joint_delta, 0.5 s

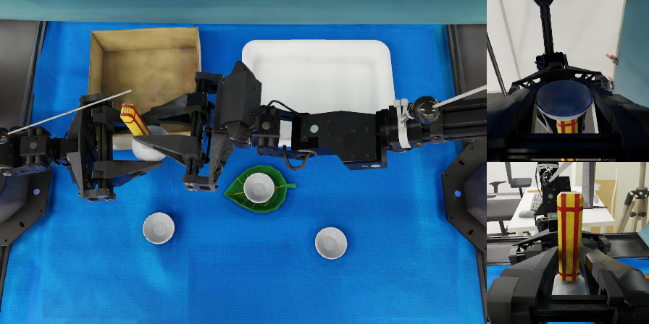R joints -3 15 15 -1 -27 2, 32 135 266, 6 100 -3, 100 -6 -1, 21. L joints 7 -23 75 1 -52 -179, 31 138 209, 11 -99 0, 99 10 4, 53. Camera -167 5 798, 28 0 -96, 2 -100 0

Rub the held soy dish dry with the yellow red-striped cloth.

R500490513498502501479 L500499500500500500460
